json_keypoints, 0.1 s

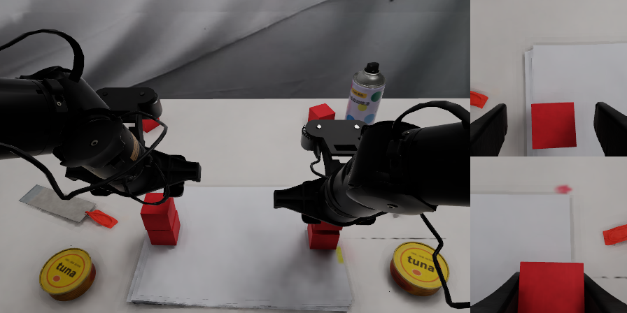R 325 -127 83, 47 -1 -88, -4 -100 -1, 40. L 344 127 122, 46 -2 -89, -5 -100 0, 69. Camera 10 -13 488, 73 4 -69, 1 -100 -4
{"right": {"points": [268.3, -126.1, 188.3, 326.3, -97.0, 83.1, 323.9, -156.5, 82.2]}, "left": {"points": [288.4, 129.1, 228.2, 341.6, 82.1, 121.7, 345.9, 171.0, 121.8]}}

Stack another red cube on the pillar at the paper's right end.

{"right": {"points": [269.7, -125.7, 178.8, 325.6, -116.5, 72.6, 324.9, -136.5, 72.4]}, "left": {"points": [352.8, 168.8, 228.6, 394.3, 110.6, 122.2, 406.9, 199.5, 116.5]}}
